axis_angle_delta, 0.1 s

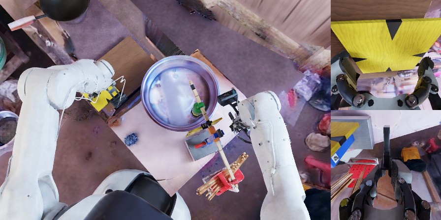R 520 -155 179, -5 -4 -100, 83 -56 -2, 21. L 397 439 13, -6 19 -98, -97 23 10, 116. Camera 236 -1 1176, 19 12 -97, 51 -86 0

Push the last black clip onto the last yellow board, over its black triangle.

right gripper: 0.0
left position: -0.6 0.5 0.0; rotation: 0.85 0.35 0.39 0.4; gripper: 11.6
